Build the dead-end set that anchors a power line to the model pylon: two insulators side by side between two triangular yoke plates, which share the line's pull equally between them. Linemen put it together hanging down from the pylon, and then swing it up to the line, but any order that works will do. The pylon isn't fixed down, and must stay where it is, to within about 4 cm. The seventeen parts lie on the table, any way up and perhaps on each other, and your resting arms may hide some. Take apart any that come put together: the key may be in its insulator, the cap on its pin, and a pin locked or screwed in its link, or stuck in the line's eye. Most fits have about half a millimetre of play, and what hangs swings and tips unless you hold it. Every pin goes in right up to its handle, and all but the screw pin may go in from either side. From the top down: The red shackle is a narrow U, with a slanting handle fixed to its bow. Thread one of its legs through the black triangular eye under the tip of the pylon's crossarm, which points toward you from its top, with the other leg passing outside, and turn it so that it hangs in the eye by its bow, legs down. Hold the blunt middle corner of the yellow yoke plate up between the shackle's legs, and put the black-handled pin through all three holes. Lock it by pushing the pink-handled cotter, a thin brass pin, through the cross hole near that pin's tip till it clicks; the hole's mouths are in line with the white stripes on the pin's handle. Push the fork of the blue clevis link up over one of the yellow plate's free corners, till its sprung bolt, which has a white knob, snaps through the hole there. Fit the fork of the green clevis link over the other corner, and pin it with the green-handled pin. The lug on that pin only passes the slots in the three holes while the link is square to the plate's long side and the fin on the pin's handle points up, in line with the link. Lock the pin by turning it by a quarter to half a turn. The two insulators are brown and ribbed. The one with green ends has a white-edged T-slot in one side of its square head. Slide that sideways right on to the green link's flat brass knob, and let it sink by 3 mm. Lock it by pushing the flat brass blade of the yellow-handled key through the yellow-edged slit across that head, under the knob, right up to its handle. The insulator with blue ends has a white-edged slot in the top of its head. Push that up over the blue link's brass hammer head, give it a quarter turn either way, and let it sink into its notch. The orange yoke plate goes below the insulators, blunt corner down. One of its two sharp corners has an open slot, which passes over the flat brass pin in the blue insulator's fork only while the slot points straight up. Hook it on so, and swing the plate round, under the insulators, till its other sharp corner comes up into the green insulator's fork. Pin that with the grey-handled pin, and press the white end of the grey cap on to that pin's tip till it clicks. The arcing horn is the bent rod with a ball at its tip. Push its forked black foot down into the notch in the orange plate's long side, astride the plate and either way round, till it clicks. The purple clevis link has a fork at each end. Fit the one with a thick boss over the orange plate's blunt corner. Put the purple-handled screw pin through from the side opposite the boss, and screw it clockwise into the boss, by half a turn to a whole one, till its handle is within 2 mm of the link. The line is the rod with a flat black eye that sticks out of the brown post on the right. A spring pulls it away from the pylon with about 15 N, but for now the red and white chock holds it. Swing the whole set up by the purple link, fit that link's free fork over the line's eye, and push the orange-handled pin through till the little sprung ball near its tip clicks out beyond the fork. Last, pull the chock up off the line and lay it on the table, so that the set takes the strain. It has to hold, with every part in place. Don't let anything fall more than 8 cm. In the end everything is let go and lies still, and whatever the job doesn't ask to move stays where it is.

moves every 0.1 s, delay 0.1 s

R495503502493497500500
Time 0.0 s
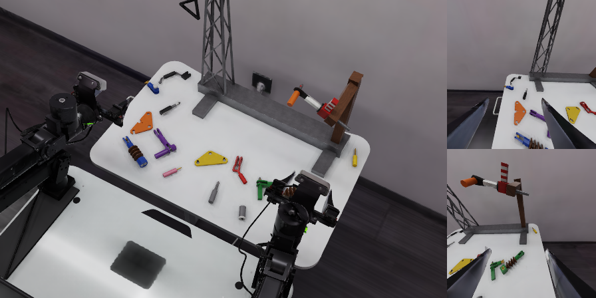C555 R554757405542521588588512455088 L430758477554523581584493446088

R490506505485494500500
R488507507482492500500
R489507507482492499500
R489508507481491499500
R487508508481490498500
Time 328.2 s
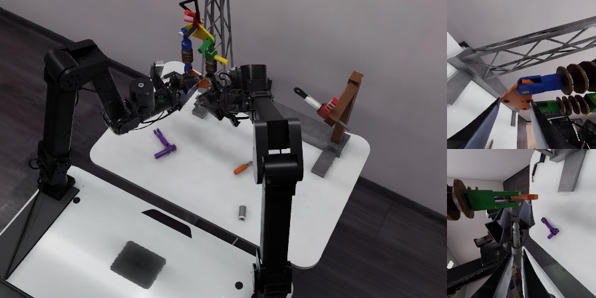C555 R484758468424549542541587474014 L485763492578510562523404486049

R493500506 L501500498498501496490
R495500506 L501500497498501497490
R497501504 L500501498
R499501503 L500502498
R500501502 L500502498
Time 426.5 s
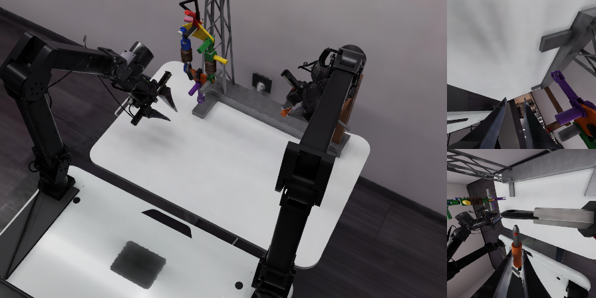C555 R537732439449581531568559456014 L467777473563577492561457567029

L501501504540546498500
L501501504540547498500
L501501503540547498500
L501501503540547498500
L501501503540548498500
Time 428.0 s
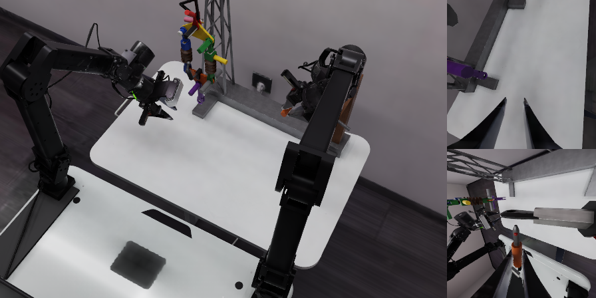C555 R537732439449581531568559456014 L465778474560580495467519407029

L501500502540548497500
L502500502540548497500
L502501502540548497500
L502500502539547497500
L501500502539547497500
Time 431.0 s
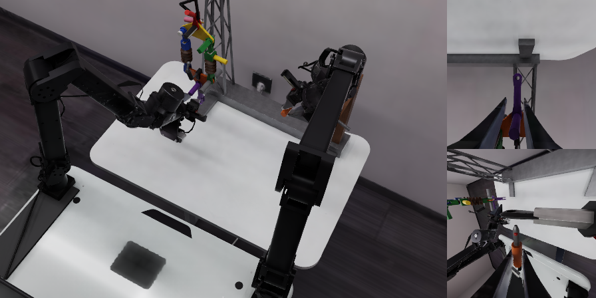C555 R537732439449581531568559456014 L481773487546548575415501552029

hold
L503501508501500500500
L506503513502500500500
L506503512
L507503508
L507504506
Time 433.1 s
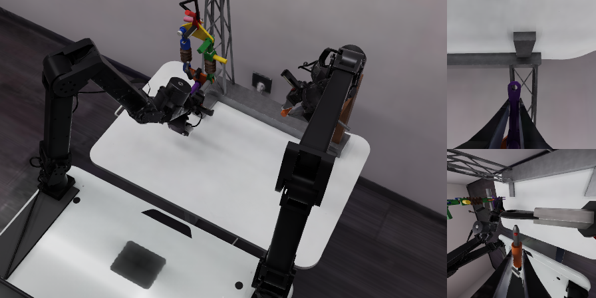C555 R537732439449581531568559456014 L485777496546546576415500552015

L500500500500500500485
hold
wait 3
L512499492496500494490
L525498483492500488490
L523498484493500489490
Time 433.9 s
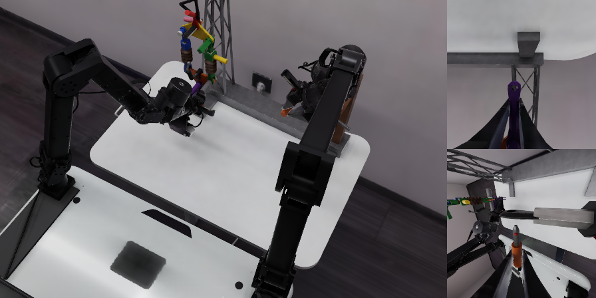C555 R537732439449581531568559456014 L487776495547546575415504552015

L524496484492500488490
L527494483491500486490
L523495485492500488490
L525492484492500488490
L528489482491500486490
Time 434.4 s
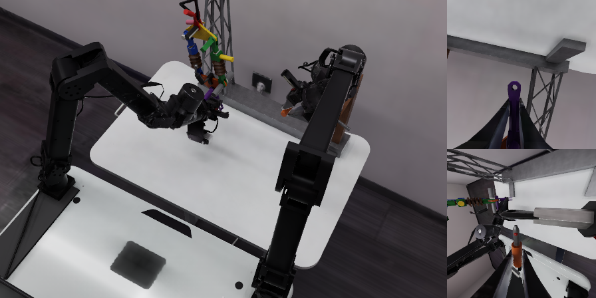C555 R537732439449581531568559456014 L498775487556546569417525550015

L523491484493501488490
L523489484492501487490
L527485484490500485490
L523487484492501488490
L525484483491501487490
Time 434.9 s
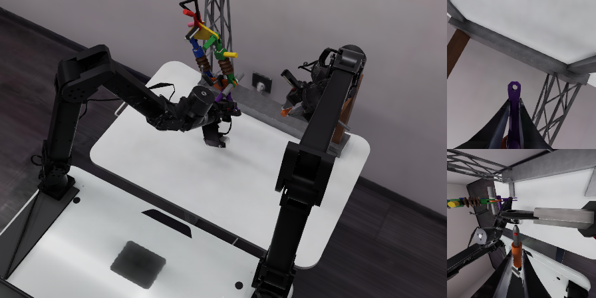C555 R537732439449581531568559456014 L509771481563543565423545546015

L527481482490501485490
L533474478488501481490
L533471477488502480490
L531469478488502480490
L530468479488502480490
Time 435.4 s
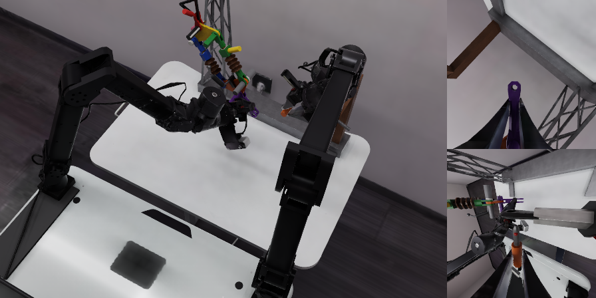C555 R537732439449581531568559456014 L522762472573536559437569536015

L529464479488502480490
L528462479487503479490
L526460480487503479490
L525459481488503479490
L524455482488503479490
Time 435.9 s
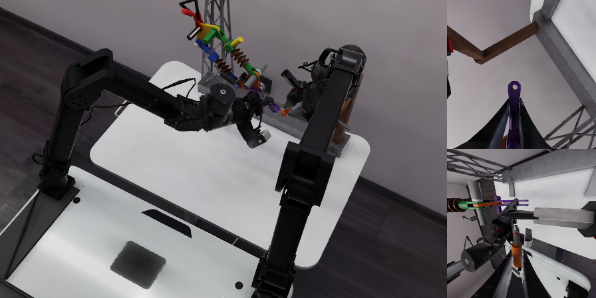C555 R537732439449581531568559456014 L532749466580526554456587523015

L523452481488503479490
L516465486492503485490
L508481490496503492490
L504492494499502496490
L504492495499502497490
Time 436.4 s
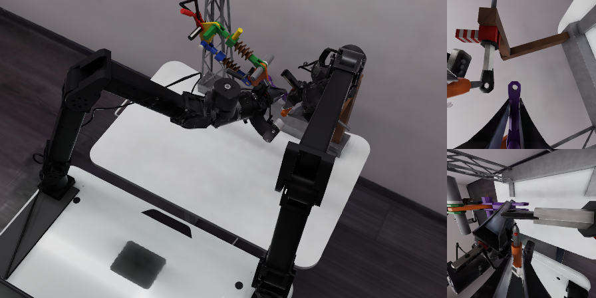C555 R537732439449581531568559456014 L538738462584517552473595513015

L503491495500502497490
L503490495500503496490
L503491495500503497490
L503492495500502497490
L502495496
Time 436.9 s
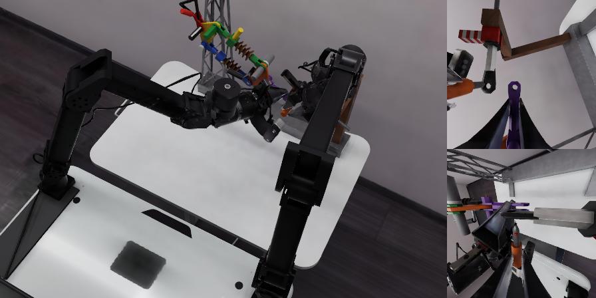C555 R537732439449581531568559456014 L538738462584516551474596512015

L501496497
L500498499
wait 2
R499499501 L501496500497500496490
R498498502499499501490 L502494501495500492490
R498498502 L502493502495499491490
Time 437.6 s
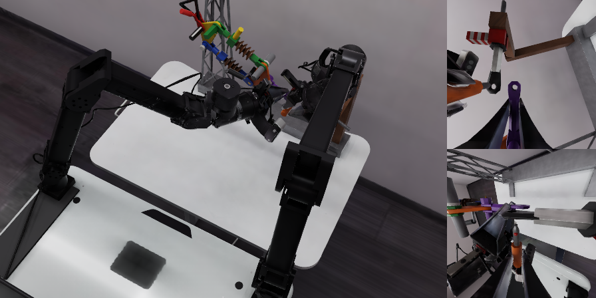C555 R538732439449581531568559456014 L539736461585513550478597511015

R498500500 L501497503497499494490
R498500499 L499503504
R498500499 L499504503
R498500499 L499504503
R498500499 L499504503
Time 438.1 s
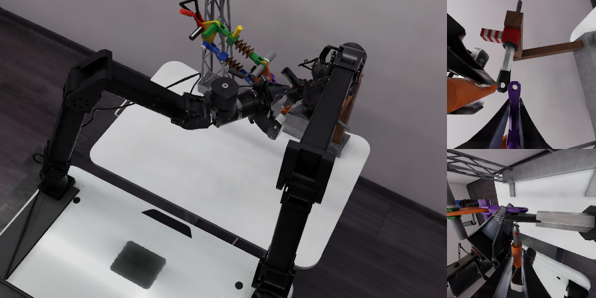C555 R537732440449580530567559456014 L540733461586509549485599507015

L499504503
L499504503
L499504503
L499503502
L499501501
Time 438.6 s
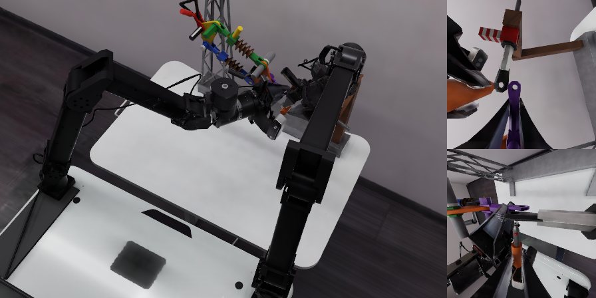C555 R537732440449580530567559456014 L540734461586509550486599507015

L500501501
hold
L500500501
L500498501
L500498501
hold
L500498500
L500498500
L501498500
L501498500
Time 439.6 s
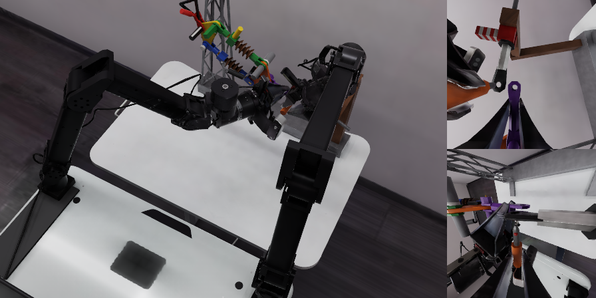C555 R537732440448580530567559456014 L540734461586510550485599507015

hold
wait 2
L500499500
L500497500
L501496500
L501496499
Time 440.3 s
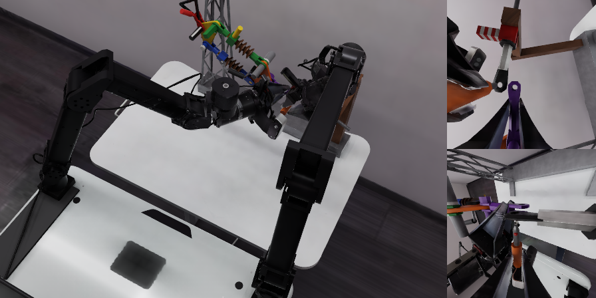C555 R537732440448580530567559456014 L540734462586510550485599507015

L501495499
L500495499
L501493498
L501492498
L502490497
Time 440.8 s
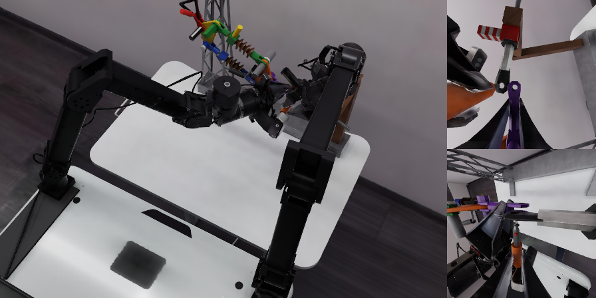C555 R537732440448580530567559456014 L540733462586510551484598507015

L502487497
L502485497
L502483497
L502484498500500497490
L501484498500501496490
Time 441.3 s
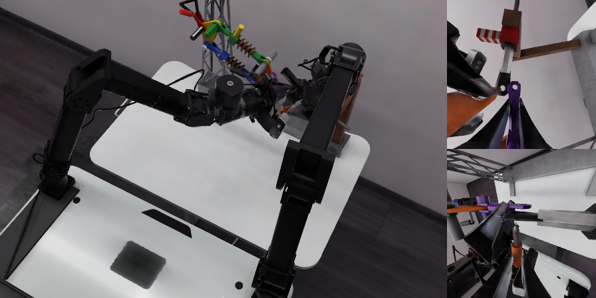C555 R537732440448580530567559456014 L541733461585514551480598507015

L501484499500501496490
L501484499500501495490
L501485499500501495490
L501484499500501495490
L501485499500501495490
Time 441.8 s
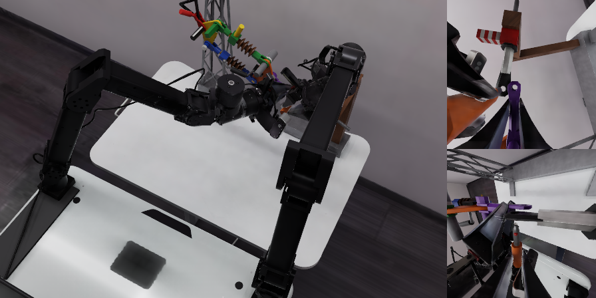C555 R537732440448580530567559456014 L541733461585514551480598507015

L501487499500500495490
L500490500500500496490
L498506502
L499515501500499506490
L499514501500499505490
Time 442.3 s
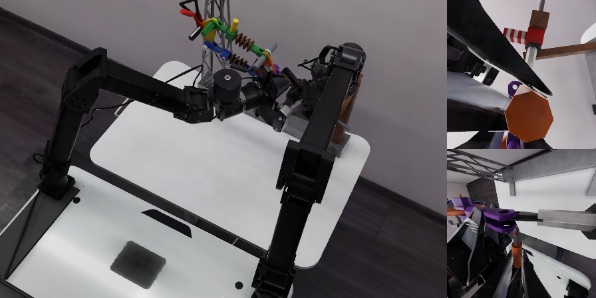C555 R537732440448580530567559456014 L542725460587507550488599507015

L499511501500499504490
L500507501
L500505500
L500503500
L500503500
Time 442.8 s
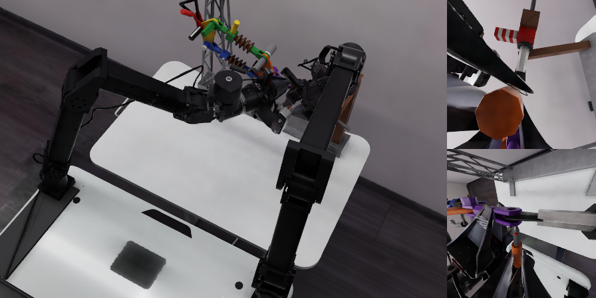C555 R537732440448580530567559456014 L541728460586510550485599506015

L500502500
hold
hold
hold
R500499501 L500502500
R501499502 L500503500
R501499502 L500502500
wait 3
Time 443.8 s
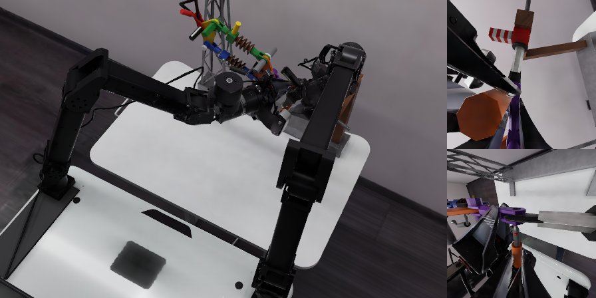C555 R537732440448580529567559456014 L541729461586511551484598506015

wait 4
R500501500 L501497500
R500501500499499500490 L501496500
L501496500
L501496500
L501496500
L501497500
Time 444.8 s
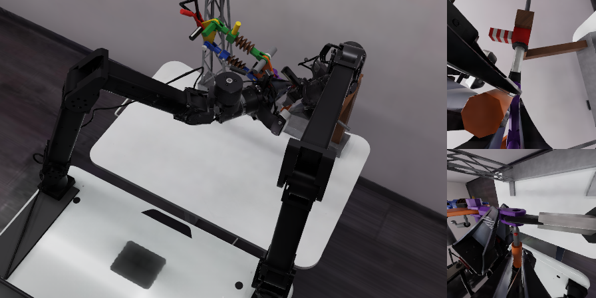C555 R537732440448580529568559456014 L541729461586511551484598506015

L501497500
L500497500
L500498500
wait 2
R501501501
hold
R502501502
R502500502
R502500502
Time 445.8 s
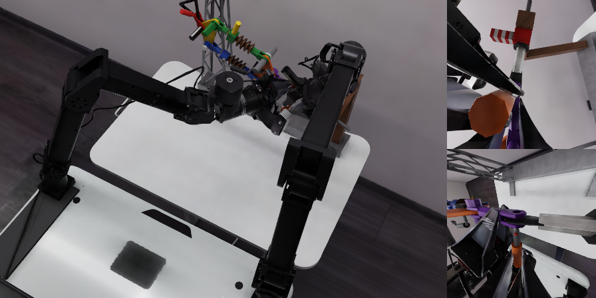C555 R537732441448580529568559456014 L541729460586511550484598507015

R502501502
R502501502
R503501503
R502500502
R502500501
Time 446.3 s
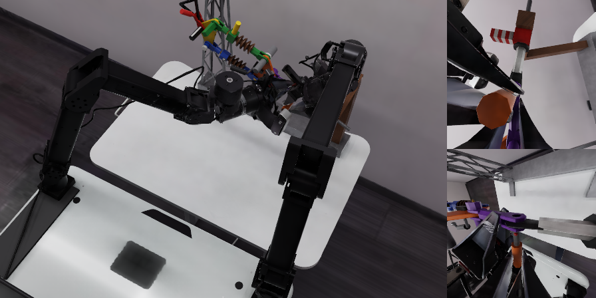C555 R538732441448581528568559456014 L541729460586511550484598507015

hold
hold
R502500503
R503501505502501500490
R504501507
R504500507502500499490
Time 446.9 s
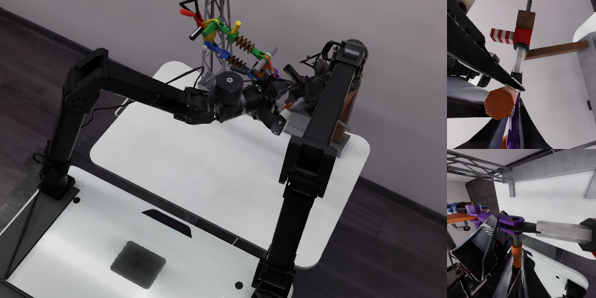C555 R539732442448581529568559456014 L541729460586511550484598507015

R504500507
R505500509
R506500511503500499490
R507501513504500498490
R508501515505500498490
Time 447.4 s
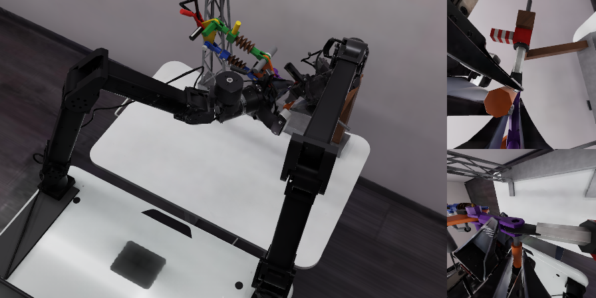C555 R539732442447581526567559455014 L541729460586511550484598507015

R509501517506500498490
R510501518506500498490
R507501513504500498490
R503501506
R503501505
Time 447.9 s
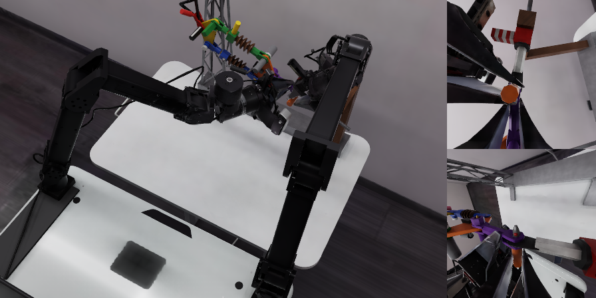C555 R541732446448580529568559457014 L541728460586510550484598507015

R503501505
R503501505
R503501505
R503501505
R503500505
R503500505
R503500505
R503500505
R503500505
R503500505
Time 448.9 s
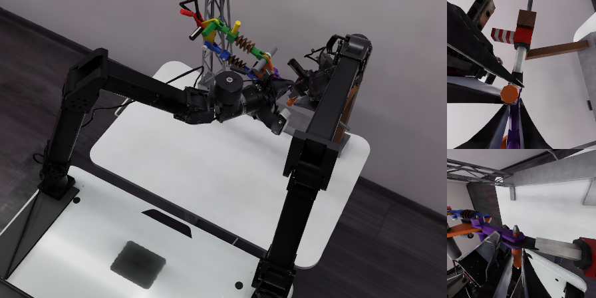C555 R541732446448580529568559457014 L541728460586510550484598507015

R503500505
R501500503501500499490
R500500501500500500490
R501500501500500500515
R501500501501500500515
R500500500501500500512
R496500493497500502500
R496498492497500502500
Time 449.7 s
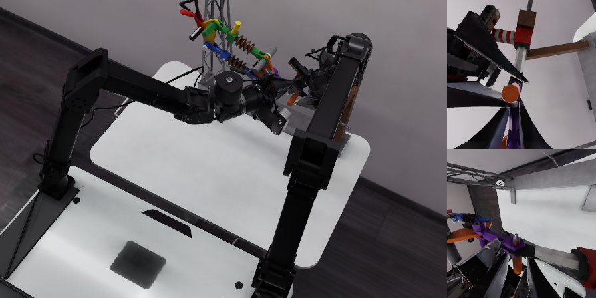C555 R542733449449580531569560458027 L541728460586510550484598507015

R496498492497500501500
R496498493497500501500
R497493486
R498490481
R498491484
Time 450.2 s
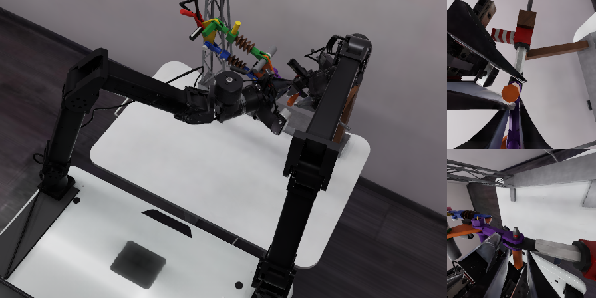C555 R541730445449580530568559457027 L541728460586510550484599507015

R499494487 L500501500498500496490
R498496488 L500502500497500493490
R498495488 L500502500496501492490
R498495490 L500502500496501493490
R499497491 L500502500496501494490
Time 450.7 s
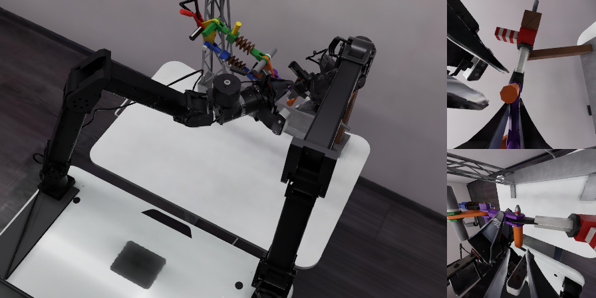C555 R541727440449581530568559457027 L541729460586506550491600503015

R499499494 L500501500498500496490
R499500497 L500502500495500491490
R499501498 L500504500492500486490
R499501498 L500504501489501482490
R499501499 L500505501489501481490
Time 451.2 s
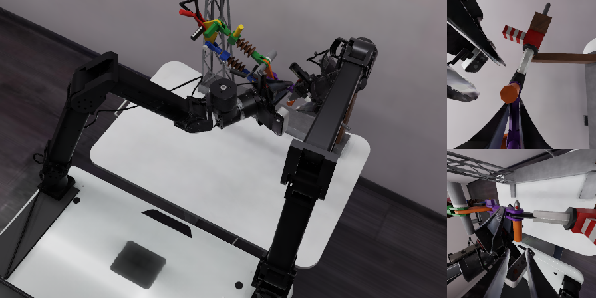C555 R541727439449581530568559457027 L541730460587498550505600496015

L500504500492501488490
L500502500495501494490
L500502500495501497490
L500502500496501497490
L500502500496501498490
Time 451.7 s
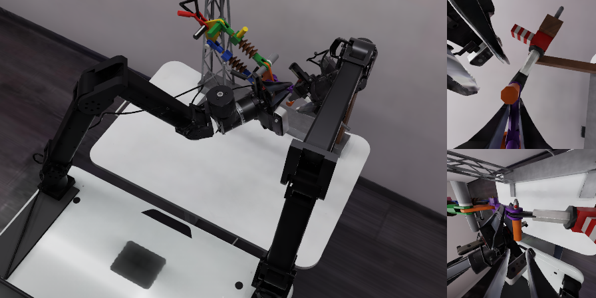C555 R541727439449581530568559457027 L541730461586490550516598491015

L500502500496501498490
L500502500496501498490
L500502500497501498490
L501502499
hold
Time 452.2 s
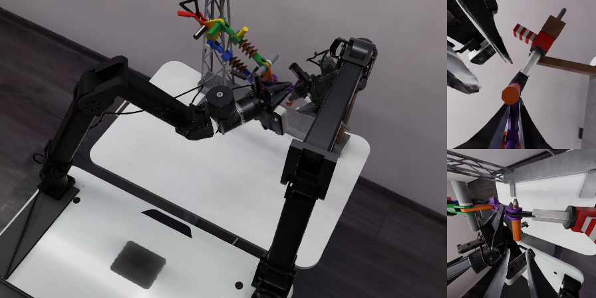C555 R541727438449581530568559457027 L541730461586490550518598488016

hold
hold
hold
L501502500500501501515
L501501500500501501515
L500502500501500502511
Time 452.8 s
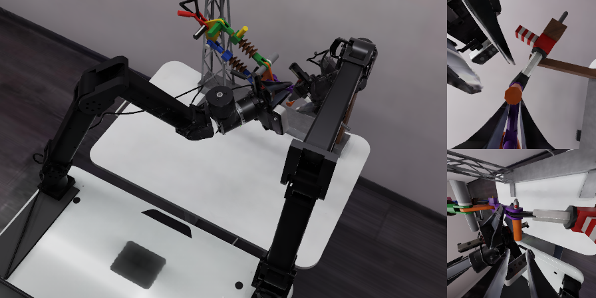C555 R541727438449581529568559457027 L542730460587489549521597485023

L498504504504496504500
L498505503504496504500
L498504502503497503500
L499503501501499502500
R502494500504503494500 L494503492
